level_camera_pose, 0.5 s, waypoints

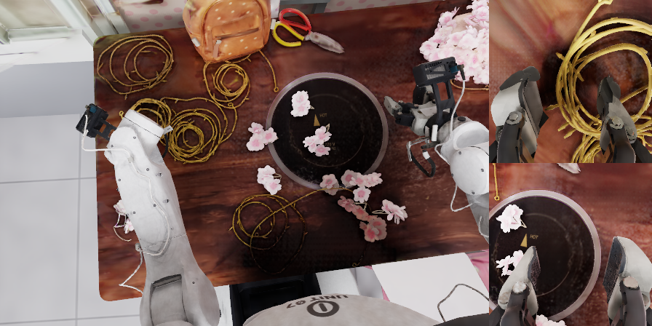R 331 743 276, -28 64 72, 95 10 28, 63. L -266 911 232, -26 93 28, 49 -12 86, 50. Camera 930, 0 98 18, 100 0 0
R583686319472564572595510528063 L433728308474593528549488586050

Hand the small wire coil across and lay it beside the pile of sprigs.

L433729307474593527550488586000
